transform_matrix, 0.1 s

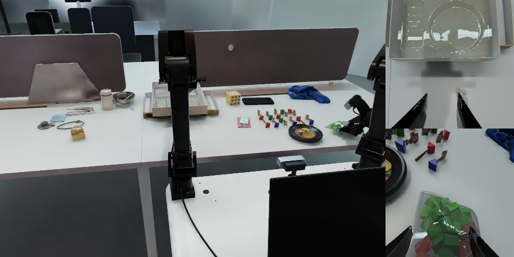R 227 -379 49, 75 27 -61, 48 -85 22, 67. L 380 256 165, 55 -4 -83, -6 -100 0, 35. Camera -619 366 559, 87 -13 -48, -15 -99 0
right matrix: 0.456 0.482 0.748 0.227 0.456 -0.848 0.269 -0.379 0.764 0.219 -0.607 0.049; gripper: 0.067
left matrix: 0.831 -0.061 0.552 0.380 -0.049 -0.998 -0.036 0.256 0.553 0.003 -0.833 0.165; gripper: 0.035

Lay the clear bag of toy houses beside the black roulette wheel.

right matrix: 0.392 0.509 0.766 0.229 0.467 -0.828 0.311 -0.375 0.792 0.236 -0.563 0.036; gripper: 0.027
left matrix: 0.831 -0.060 0.553 0.380 -0.048 -0.998 -0.037 0.256 0.554 0.005 -0.832 0.165
